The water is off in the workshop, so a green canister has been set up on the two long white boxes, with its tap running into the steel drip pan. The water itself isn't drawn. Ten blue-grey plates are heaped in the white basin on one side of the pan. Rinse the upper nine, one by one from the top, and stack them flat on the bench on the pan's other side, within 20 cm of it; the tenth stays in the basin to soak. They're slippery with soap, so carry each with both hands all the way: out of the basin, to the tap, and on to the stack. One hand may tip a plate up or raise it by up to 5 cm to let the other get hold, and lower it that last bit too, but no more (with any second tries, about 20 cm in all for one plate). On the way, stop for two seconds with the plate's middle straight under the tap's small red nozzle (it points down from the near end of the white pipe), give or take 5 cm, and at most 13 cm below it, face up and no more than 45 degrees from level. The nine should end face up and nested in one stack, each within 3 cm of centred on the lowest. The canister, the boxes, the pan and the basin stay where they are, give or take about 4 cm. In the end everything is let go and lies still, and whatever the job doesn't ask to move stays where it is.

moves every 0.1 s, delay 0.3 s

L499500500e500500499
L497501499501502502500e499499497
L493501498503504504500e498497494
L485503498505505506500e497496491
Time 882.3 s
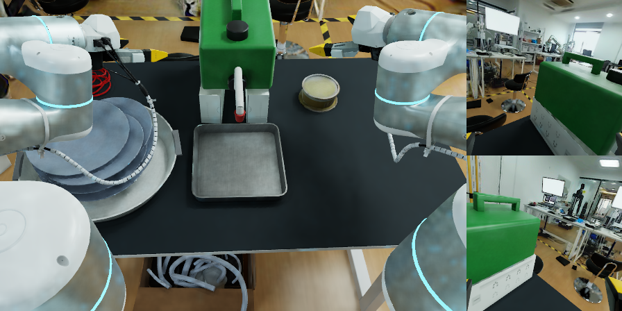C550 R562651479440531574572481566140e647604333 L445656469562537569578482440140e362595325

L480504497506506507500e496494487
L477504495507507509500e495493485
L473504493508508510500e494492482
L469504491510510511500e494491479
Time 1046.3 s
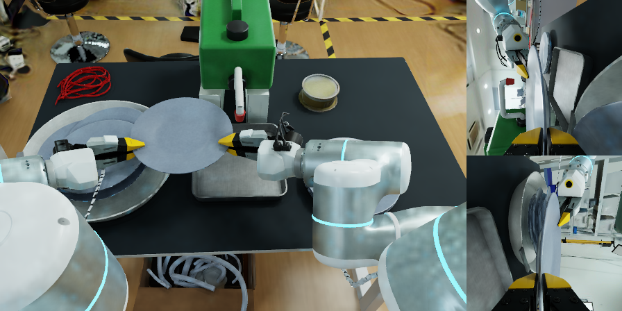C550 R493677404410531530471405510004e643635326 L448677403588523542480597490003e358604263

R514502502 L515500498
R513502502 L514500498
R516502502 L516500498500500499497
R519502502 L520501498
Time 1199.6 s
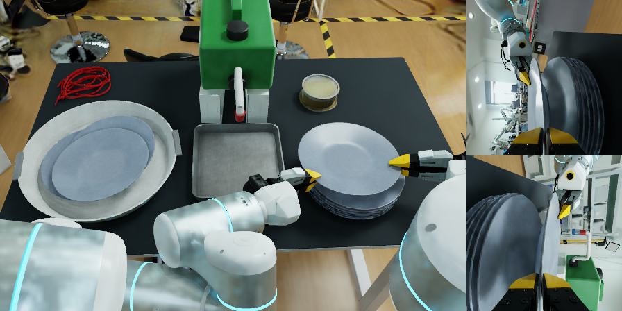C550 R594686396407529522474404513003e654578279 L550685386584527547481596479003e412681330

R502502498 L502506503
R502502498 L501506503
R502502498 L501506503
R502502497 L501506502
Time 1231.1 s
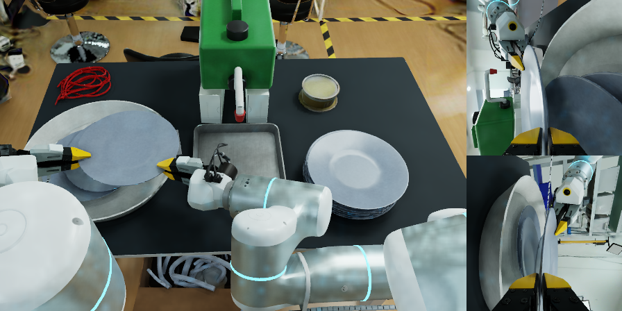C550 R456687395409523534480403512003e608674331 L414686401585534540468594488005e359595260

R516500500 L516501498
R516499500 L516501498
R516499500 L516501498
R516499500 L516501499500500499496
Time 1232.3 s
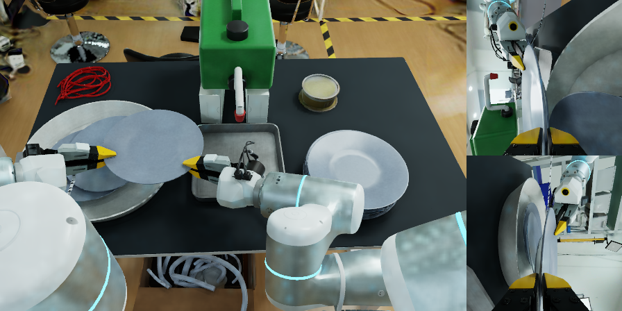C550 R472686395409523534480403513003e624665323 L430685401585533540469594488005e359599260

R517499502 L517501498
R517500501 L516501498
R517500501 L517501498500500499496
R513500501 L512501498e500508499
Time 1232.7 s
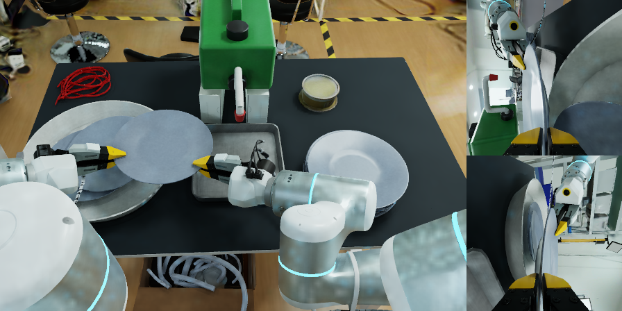C550 R478686395409524533479403513003e630660319 L435685401585533541470595487004e359601261

R513500502 L512501498
R514500502500500500498 L513501498
R517500502 L516501498500499499496
R518501502 L517501497
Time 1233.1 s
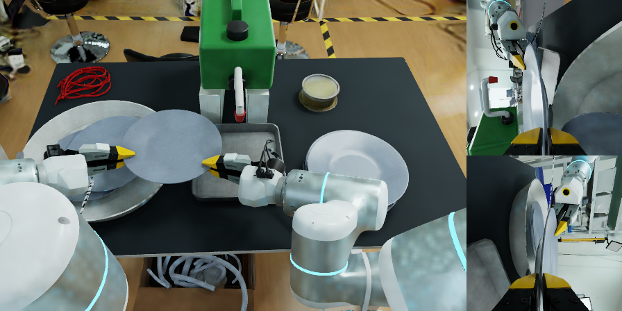C550 R483686395409524533479403514003e634656315 L441685401585532541471595487004e359604261

R518501501499500500498 L517501497
R517500501 L517501498
R518500502 L517501498
R517500502 L517501498
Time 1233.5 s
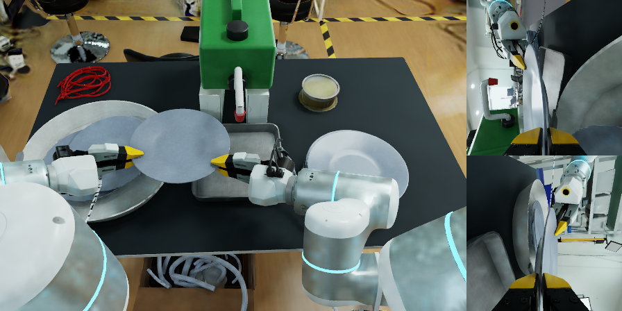C550 R488685396408524532479403513003e639652310 L446685401585531542471595487004e359607262

R518500502500500500498 L517501498499499500496
R518500502 L517501498
R518500502 L518501497
R517501502 L517501498
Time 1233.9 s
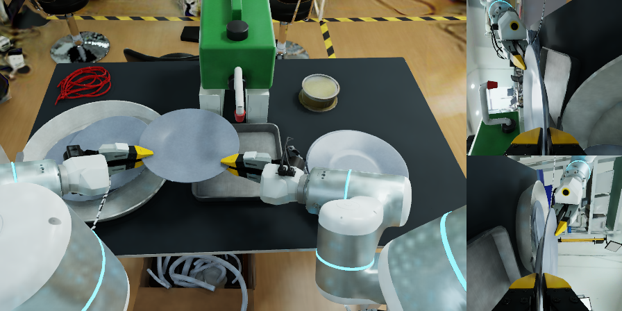C550 R494685396408524531479403513003e643647305 L452684402585531543471595487004e359610264

R518500502e509483490 L517501498
R518500502499500500498e509482490 L517501498
R518499502 L518501498500500499496
R518501502 L517502498
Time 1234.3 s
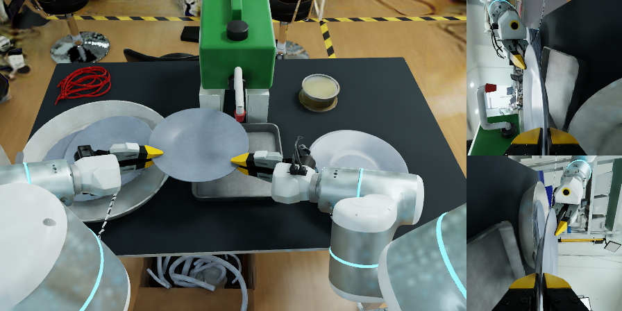C550 R500685396408524531479403513003e646642300 L458684402584532543471595487004e358613266

R518501501 L517502497
R518501502500500500498 L517501497
R518501502 L517501498
R517501502 L517501498
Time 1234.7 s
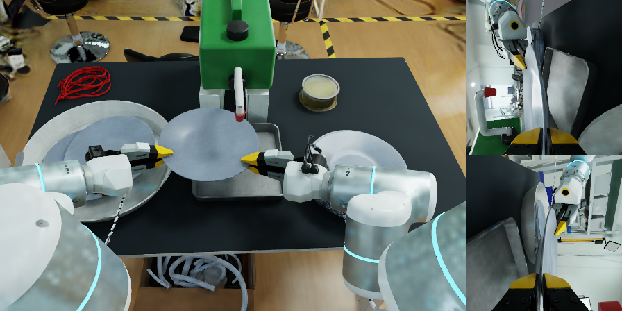C550 R506685397408524530479403513003e649636296 L464684402584531544472595487004e358617269

R516501502 L516502497
R515501502 L514502497
R514501502 L513502497499500500496
R513501502 L512502498
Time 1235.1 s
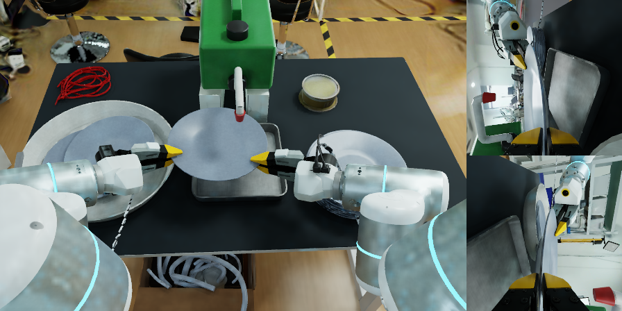C550 R512684397407524530479403513003e651631292 L469683402584531544472595487004e358620273

R512501502 L511502498
R510501502 L510502497
R510501502 L509502497
R509501502 L508502497
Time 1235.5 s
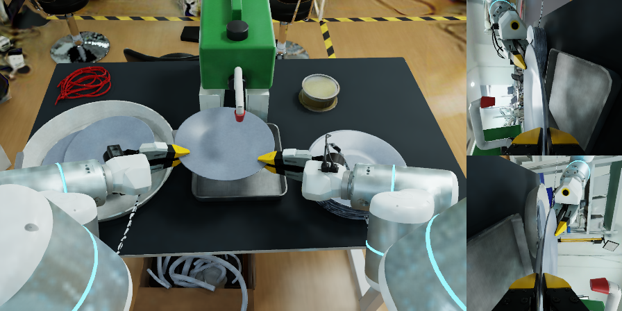C550 R516684397407524530479403513003e652627288 L473683402584531545472595487004e358623276

R509501502 L508502497
R508502502 L507503497
R508502502 L507503497
R507501502e502493499 L507502497
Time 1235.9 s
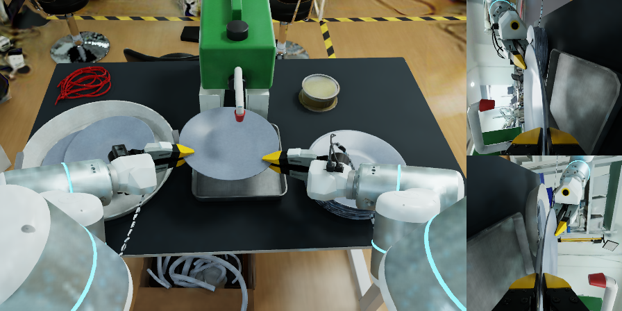C550 R518684397407524530479403513003e653626287 L476683402584531545472595487004e358624278

R507501502e502492499 L507502497
R507500502 L506502497
R507500502 L506502498
R507501502 L506502497
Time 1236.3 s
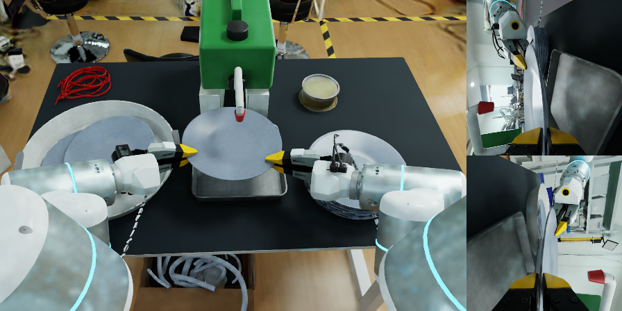C550 R520684397407524530479403513003e653624286 L478683402584531545472595487004e359626279

R507501501 L506502497
R507501501 L506502497
R508501502 L507502497
R507501502 L507502497e502507502
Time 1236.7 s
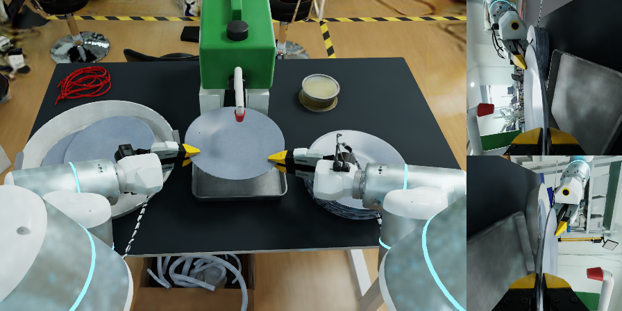C550 R522684397407524530479403513003e654622285 L479683402584531545472595487004e359627281

R506501502 L505503497
R504501501 L503504497
R503502501 L502503497
R502501501 L501503497
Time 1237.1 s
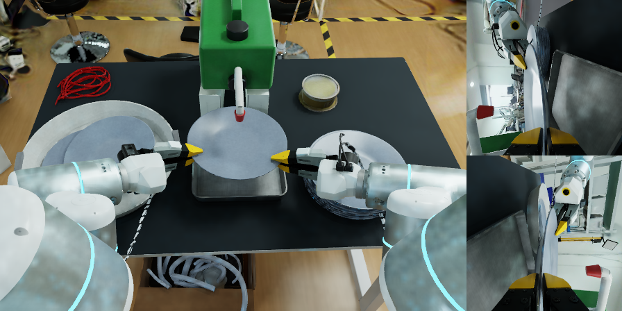C550 R523684397408524530479403513004e654621284 L481683402584531545472595487004e359628282

R502501501 L501503497
R502501501 L501503497
R503501501 L502503497
R503501501 L502503497
R502501501 L501502497
R502501501 L501502497
R502501501 L501502497
R502501501 L501502497
R502501501 L501502497
R502501501 L501502498
R502501501 L501502498
L501502498
L501502498
L501502498
L500502498
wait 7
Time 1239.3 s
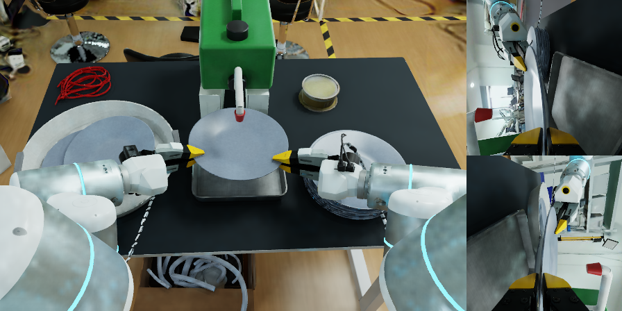C550 R524684398408524530479403513003e654620284 L482683402584531544472595486004e359628282

hold
hold
hold
hold
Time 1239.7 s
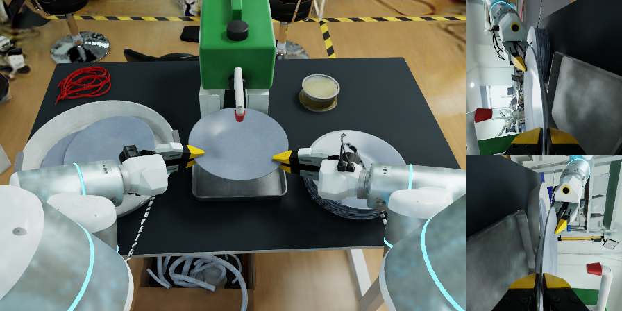C550 R524684398408524530479403513003e654620284 L482683402584531544472595486004e359628282

hold
hold
hold
hold
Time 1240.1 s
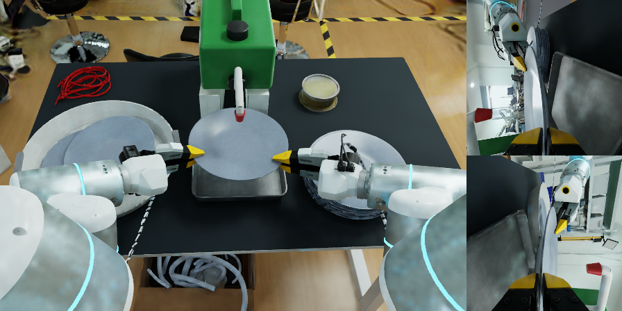C550 R524684398408524530479403513003e654620284 L482683402584531544472595486004e359628282

hold
hold
hold
hold
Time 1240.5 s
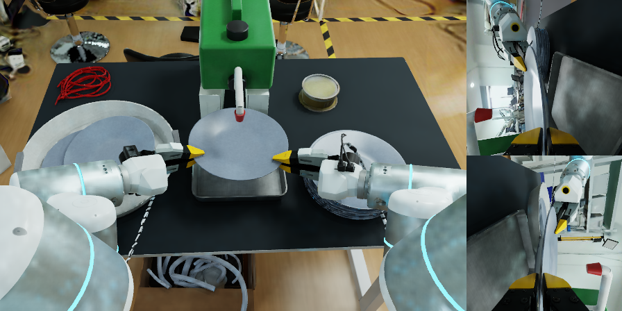C550 R524684398408524530479403513003e654620284 L482683402584531544472595486004e359628282

hold
hold
hold
hold
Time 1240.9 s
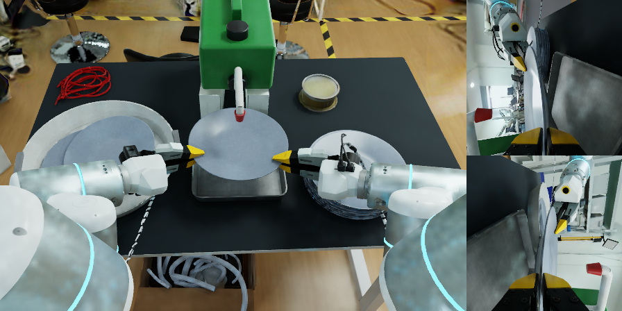C550 R524684398408524530479403513003e654620284 L482683402584531544472595486004e359628282

hold
R506500499 L506500500
R512500498500499500498 L512500499500499500497
R516500498 L516500498
R516501498 L516500498
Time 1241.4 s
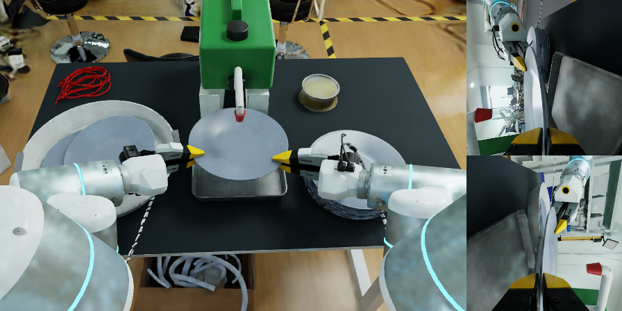C550 R524684398408524530479403513004e654620283 L482683401584531544472595486004e359629282

R516501497 L516500499
R516501497 L517500499
R516501497 L517499499
R516501498 L516499498
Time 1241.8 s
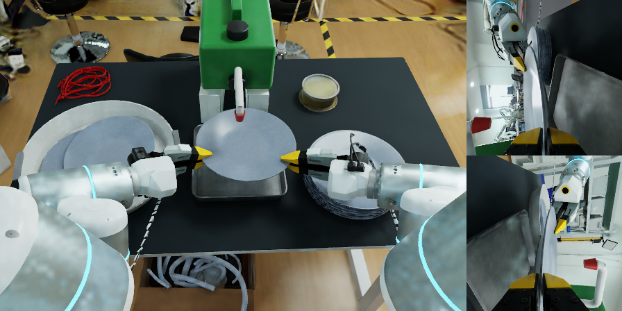C550 R530684397407524529479403513004e655615280 L487683400584531545472595486004e360633286

R512501498 L512499499
R512501498 L513500499500500499496
R514502498 L515500499
R517502498500499500498 L517500498
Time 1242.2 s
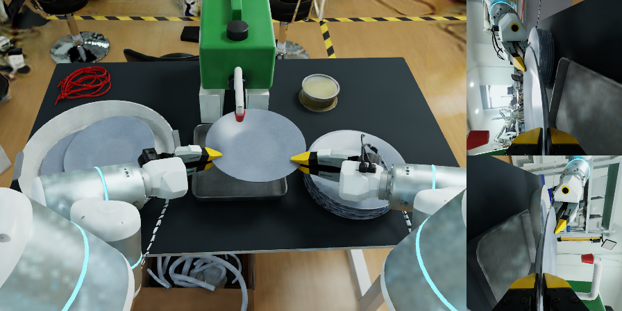C550 R535683396407524529479403513004e655611276 L493683400584531545472595486004e362636291

R517502498 L517500498501500500496
R517502498 L517500498
R517503497 L517501498500499499496
R517503497499500499498 L517501498
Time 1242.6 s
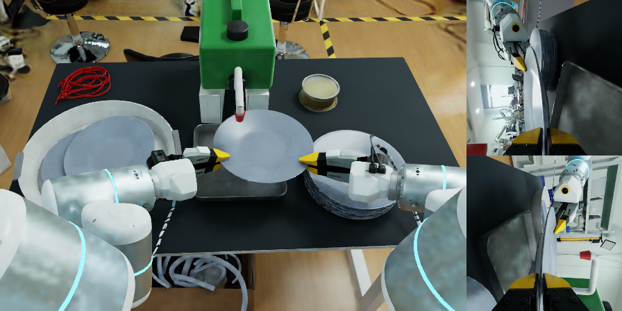C550 R540683396407523528479403512004e655608273 L498683399584530545473595486004e364641295

R517502497e500486496 L517501499
R516502498 L516500499
R516503498 L517500499501500500497
R517503497 L517500499
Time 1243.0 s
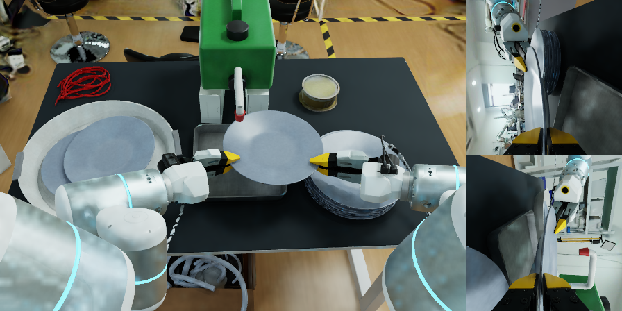C550 R546683395407524528478403512004e654603271 L504683398584530546474596486004e367647300

R517502497499499500498 L517500498501500499497
R517502497 L517499498e513516511
R517503498 L516500499
R516502497 L517498499500499499497
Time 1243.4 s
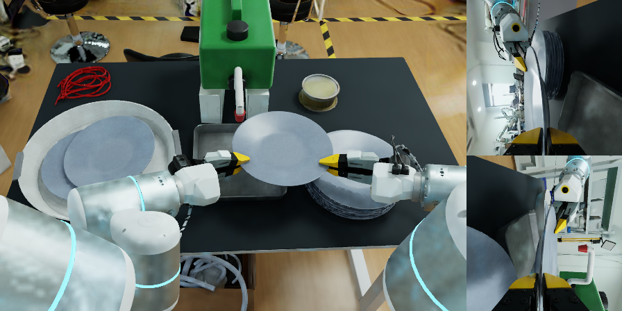C550 R552683394407524527478403512003e654600269 L510683397583529547475596486004e371652306

R517502497499500499498 L517499499
R517503497 L517500499
R516502497 L516499499501500499497
R517502497 L517499499
